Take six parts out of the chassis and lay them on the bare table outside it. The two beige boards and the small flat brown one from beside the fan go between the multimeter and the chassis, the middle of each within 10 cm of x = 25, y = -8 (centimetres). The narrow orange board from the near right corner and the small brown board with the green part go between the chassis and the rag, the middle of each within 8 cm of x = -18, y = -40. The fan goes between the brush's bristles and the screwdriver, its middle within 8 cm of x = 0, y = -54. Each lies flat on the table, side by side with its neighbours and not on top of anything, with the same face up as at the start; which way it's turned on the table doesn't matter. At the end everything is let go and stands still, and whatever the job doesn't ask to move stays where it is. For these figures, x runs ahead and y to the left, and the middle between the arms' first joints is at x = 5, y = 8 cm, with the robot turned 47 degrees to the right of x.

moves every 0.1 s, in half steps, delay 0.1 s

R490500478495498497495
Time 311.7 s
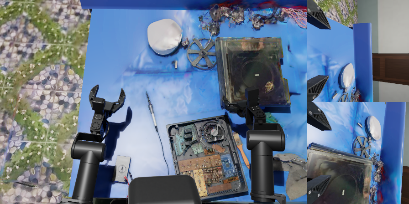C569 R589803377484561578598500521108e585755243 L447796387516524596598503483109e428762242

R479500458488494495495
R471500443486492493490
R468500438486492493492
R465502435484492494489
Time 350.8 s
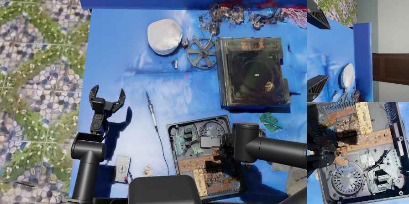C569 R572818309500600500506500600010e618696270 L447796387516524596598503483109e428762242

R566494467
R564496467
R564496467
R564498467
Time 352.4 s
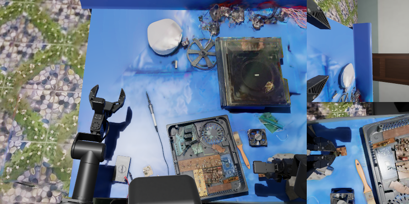C569 R621824286500600501506500600010e629693228 L447796387516524596598503483109e428762242

R509534494
R508532492
R504518493
R501514496
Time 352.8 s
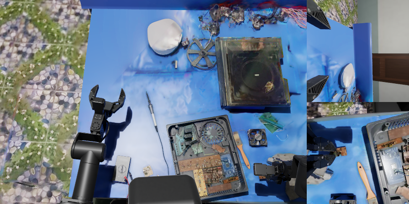C569 R623829285500600500507500600010e629694233 L447796387516524596598503483109e428762242

R501516498
R501518498
R501516498
R500514498
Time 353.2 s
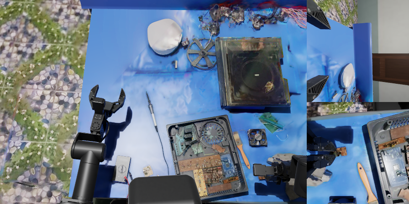C569 R623832285500600500507500600010e629695236 L447796387516524596598503483109e428762242

R501516498
R501514498
R501508496500500500517
R500504498500500500517
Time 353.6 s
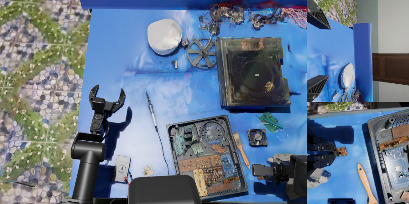C569 R624835285500600500507500600011e629695239 L447796387516524596598503483109e428762242

R500502498500500500514
R500502498500498500506
hold
hold
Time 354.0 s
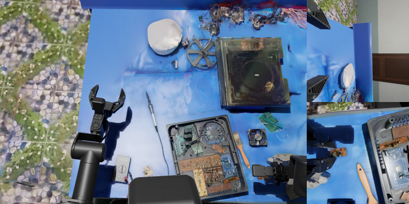C569 R623835284500600500506500600025e629695238 L447796387516524596598503483109e428762242

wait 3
R494480500
R487460499500498500500
R468454504502494500500
R454458506502490501500
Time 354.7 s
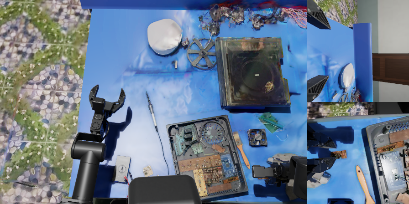C569 R622830283501600499504501600026e629694234 L447796387516524596598503483109e428762242

R439468503500486502500
R440474501502484500500
R434480500502482501500
R434486494500484502500
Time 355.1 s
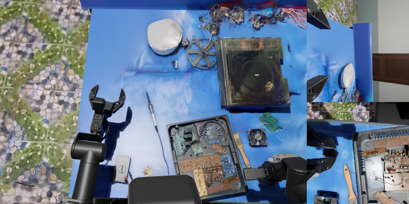C569 R610824283501600500493500600026e629694230 L447796387516524596598503483109e428762242

R434492494499484502500
R433494495498484500500
R460498496500490500500
R461500493500492502500
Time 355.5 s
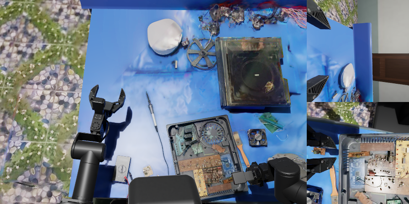C569 R598823283500600500482500598026e629694232 L447796387516524596598503483109e428762242

R462500495500492500500
R458498496498490500500
R477500498500494500500
R481500497500494500500
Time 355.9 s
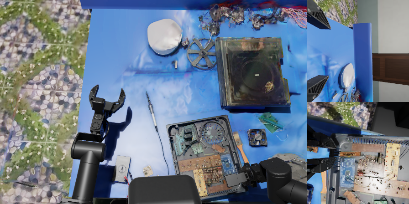C569 R591823282500600500477500597026e629695236 L447796387516524596598503483109e428762242

R480500495500494500500
R479500497498494500500
R483500496
R487498499500498500500
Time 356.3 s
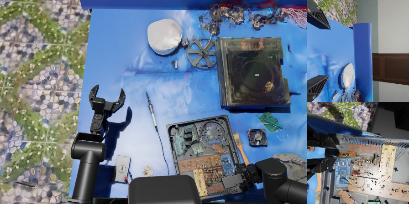C569 R588823282500600500473500596026e629695238 L447796387516524596598503483109e428762242

R487500497500496500500
R487500497
R485500498500496500500
R489500499
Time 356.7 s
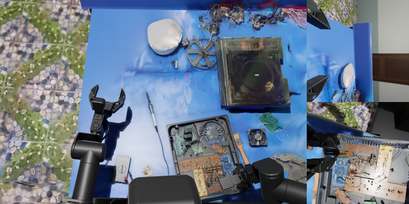C569 R585823281501600500471500596026e629695240 L447796387516524596598503483109e428762242

R494500500
hold
hold
hold
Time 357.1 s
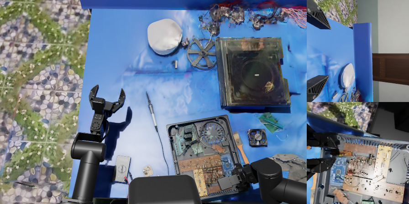C569 R584823281501600500470500595026e628696242 L447796387516524596598503483109e428762242

hold
R493516498
R486532495500502502500
R492540494
R500540494
R503532497
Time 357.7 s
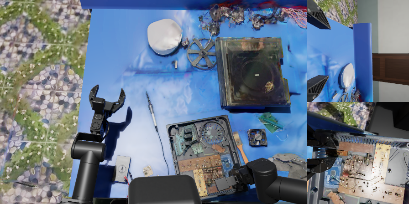C569 R582829281499600501471499596026e627698248 L447796387516524596598503483109e428762242

R502524500
R500512502500500498474
R502504501500500498474
R500500502500500500483
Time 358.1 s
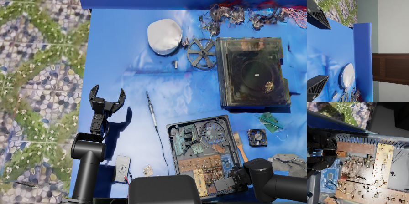C569 R582833280500600500471500596014e626700252 L447796387516524596598503483109e428762242

R500500502500500500491
R500500502500500500491
R500500502500500500491
R500490502
R500480500
R500464502
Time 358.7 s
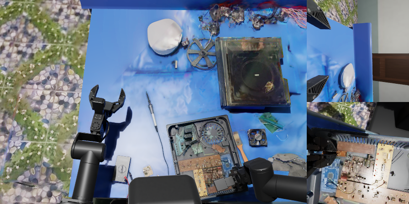C569 R583832280500600500470500596010e626699250 L447796387516524596598503483109e428762242

R500452502
R513442503
R525436500
R521460501
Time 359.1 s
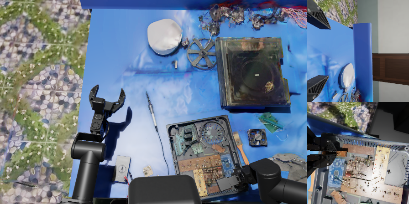C569 R584822280500600499470501595010e628696241 L447796387516524596598503483109e428762242

R504486507
R500498506
R499498502
hold
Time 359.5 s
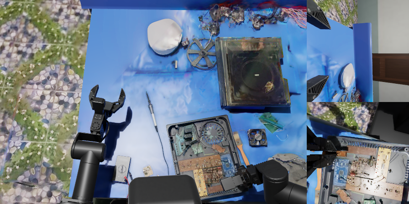C569 R586818280500600500471500596010e629694233 L447796387516524596598503483109e428762242

R522496496500504500491
R545492491500508500491
R564492486502510500491
R568492485502510500491
R574494481500512498491
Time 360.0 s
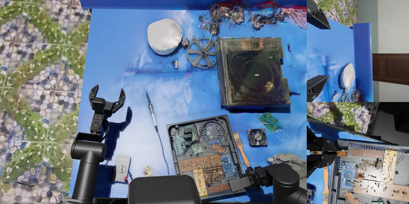C569 R594817278499600500474500597010e629693224 L447796387516524596598503483109e428762242

R572496482500510498491
R571500480500510500491
R573502479500510500491
R572512482500512498491e497486488
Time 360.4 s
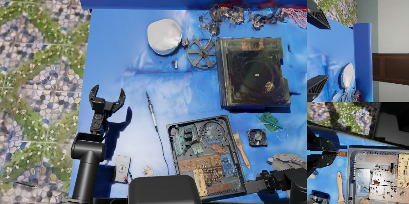C569 R608817274499600500481500598010e628691214 L447796387516524596598503483109e428762242

R566522483501514498491e501488506
R551540481500506498491
R537548482
R521536486
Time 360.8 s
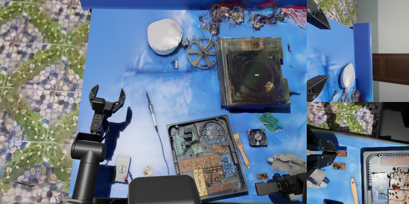C569 R620822272500600501487499599010e628690215 L447796387516524596598503483109e428762242

R512532491
R507532494
R506530492
R504518493
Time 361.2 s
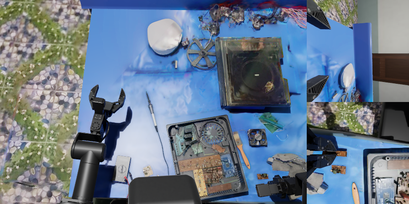C569 R623829271500600501487499599010e629692221 L447796387516524596598503483109e428762242

R502514493
R501516496
R501518496
R501514496
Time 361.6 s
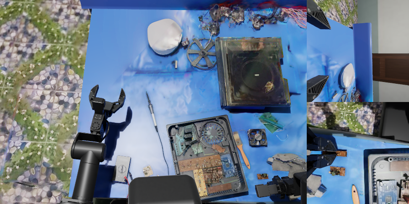C569 R623832271500600501487499599010e629693224 L447796387516524596598503483109e428762242

R503514495
R503516495
R501514496
R501508496498502500517
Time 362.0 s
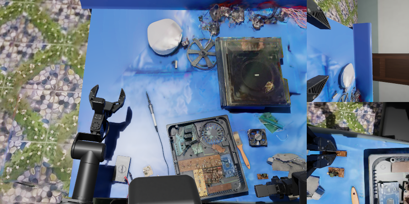C569 R623834271500600501487499599010e629694227 L447796387516524596598503483109e428762242

R501504496498502500517
R501502496500500500513
R499502496500500500506
R499502496
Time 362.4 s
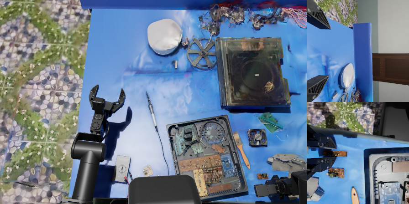C569 R623835270500600500488500599024e629694228 L447796387516524596598503483109e428762242

hold
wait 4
R495480503
R490460509500502500500
R478454528502510500500
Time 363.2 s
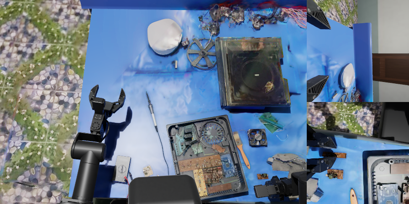C569 R622833269500600499488501599025e629693226 L447796387516524596598503483109e428762242

R465458542504512499500
R453466549502514501500
R453474549502518501500
R450480554502516501505
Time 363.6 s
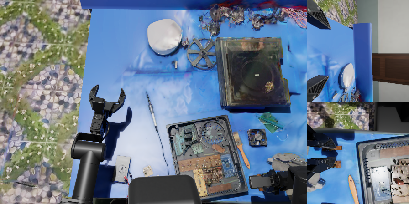C569 R615826276500600499499501600025e629693224 L447796387516524596598503483109e428762242

R447486551502514501505
R447490553502510500505
R446494549500510500500
R447496551500512500500
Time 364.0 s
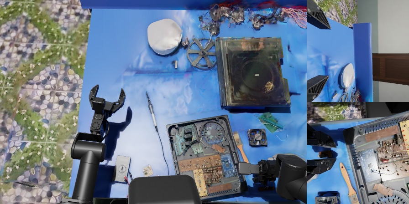C569 R605823286500600499510501599030e629694234 L447796387516524596598503483109e428762242

R449496552502512500500
R448496555502512500500
R449498552502514500500
R449498552502514500506e480520559
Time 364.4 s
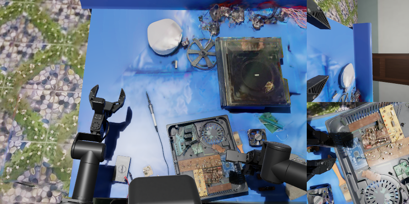C569 R594823295500600499521501598031e627695250 L447796387516524596598503483109e428762242

R451498550500514500506e478524553
R446500549500516502506
R449500550502516500500
R472500534502508500500
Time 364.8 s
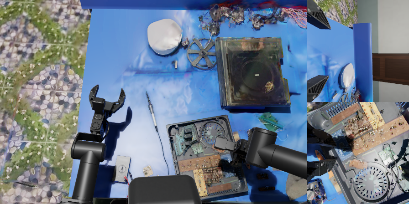C569 R584823304500600499533501594037e622699261 L447796387516524596598503483109e428762242

R474500529502506500500
R474500527500510500500
R465498534500508502500
R485498522
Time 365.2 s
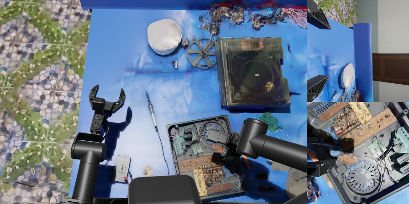C569 R578823310500600499539501592037e618701268 L447796387516524596598503483109e428762242

R488498518502504500500
R486500516502506500500
R482500519500504500500
R487498516500504500500
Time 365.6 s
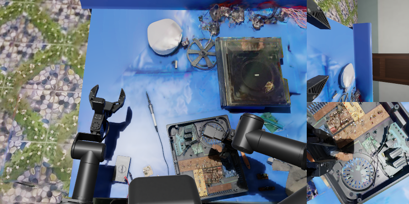C569 R575823313500600500542500591037e616703272 L447796387516524596598503483109e428762242

R493498512
R492500510500504500500
R490500511
R489498515502504500500
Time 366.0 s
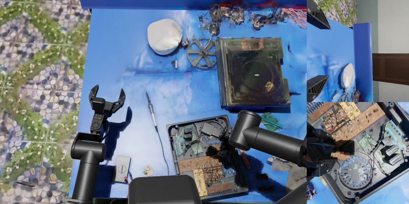C569 R573823315500600499544501590037e614704274 L447796387516524596598503483109e428762242

R495498512
R498500507
hold
hold
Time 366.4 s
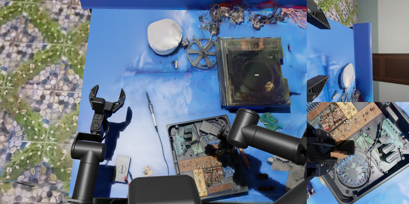C569 R572823316500600500546500589037e612705275 L447796387516524596598503483109e428762242

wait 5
R487518505
R474536513500498500500
R475546508
R485548506
R496542499
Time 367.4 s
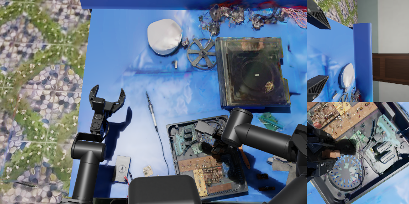C569 R568830319500600501545499589037e609708278 L447796387516524596598503483109e428762242

R501536496
R503520497
R501508496
R500500498500498500476
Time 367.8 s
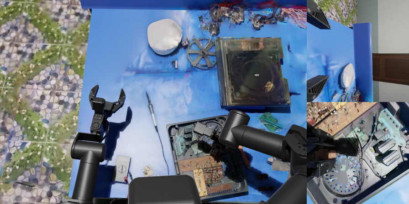C569 R567836319500600500545500589037e606712279 L447796387516524596598503483109e428762242

R500500498500500500476
R500500498498500500482
R502500500500500500489
R502500501500500500489
